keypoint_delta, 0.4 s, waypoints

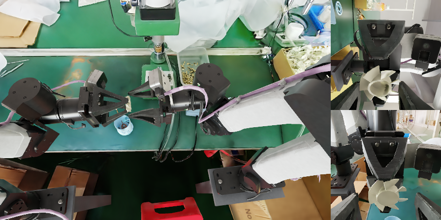R -72 390 199, -99 1 -11, -11 2 99, 57. L -95 388 194, 99 1 11, 1 -100 2, 38. Camera 580, 1 90 43, 100 -2 0

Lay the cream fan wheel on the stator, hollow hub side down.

R500500500499500506500500496 L500500500500505500500496500
